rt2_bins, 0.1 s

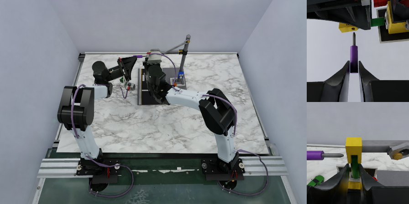R 486 43 230, 100 5 5, 5 -100 1, 14. L 479 125 248, 36 -93 9, 22 -1 -97, 13. Camera -108 40 840, 49 -1 -87, -1 -100 0

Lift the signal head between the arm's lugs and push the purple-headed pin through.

0 128 128 129 128 128 127 255 128 128 128 128 127 128 255
